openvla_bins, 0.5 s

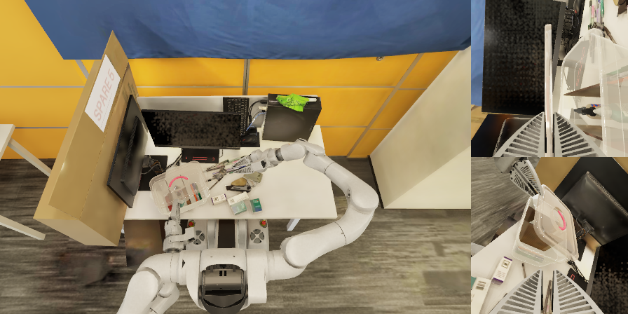R -3 57 1331, -79 27 55, -40 -91 -13, 13. L -281 218 1336, -8 -76 65, 13 63 76, 10. Camera 1473, 1 -49 -87

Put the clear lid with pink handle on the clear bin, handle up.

128 128 128 128 128 128 34 126 132 132 128 119 134 0
